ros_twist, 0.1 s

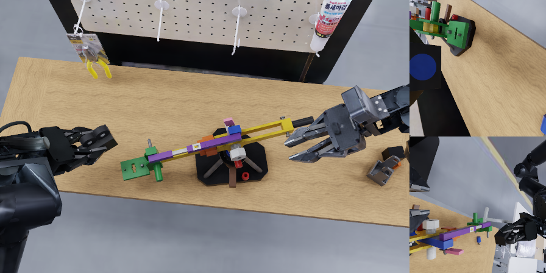R 415 -152 417, -28 78 -55, 94 33 -1, 23. L 410 258 344, 47 -58 -67, 78 63 1, 38. Camera 136 -7 1164, 36 4 -93, 11 -99 0

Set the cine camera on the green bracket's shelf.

right_twist: {linear: {x: 0.000, y: 0.000, z: 0.000}, angular: {x: 0.00, y: 0.00, z: 0.00}}
right_gripper: {position: 0.024}
left_twist: {linear: {x: -0.057, y: -0.125, z: -0.020}, angular: {x: 0.00, y: -0.02, z: -0.72}}
left_gripper: {position: 0.000}
